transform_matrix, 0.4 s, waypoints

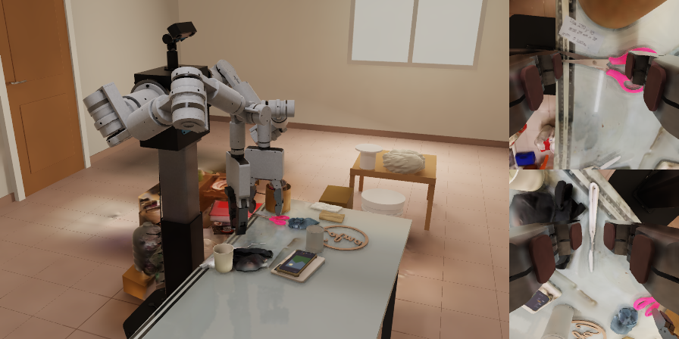R 342 -204 80, -1 0 -100, -61 79 1, 41. L 351 84 31, -1 7 -100, 100 5 -1, 102. Camera 939 -1681 895, -32 88 -34, 94 34 0
right matrix: -0.791 -0.611 -0.010 0.342 -0.611 0.791 0.001 -0.204 0.008 0.007 -1.000 0.080; gripper: 0.041
left matrix: -0.048 0.999 -0.009 0.351 0.996 0.048 0.072 0.084 0.073 -0.005 -0.997 0.031; gripper: 0.102

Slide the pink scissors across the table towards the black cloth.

right matrix: -0.791 -0.612 -0.011 0.342 -0.612 0.791 0.001 -0.204 0.008 0.007 -1.000 0.080
left matrix: -0.087 0.996 -0.020 0.364 0.987 0.089 0.137 0.096 0.139 -0.008 -0.990 0.034; gripper: 0.101
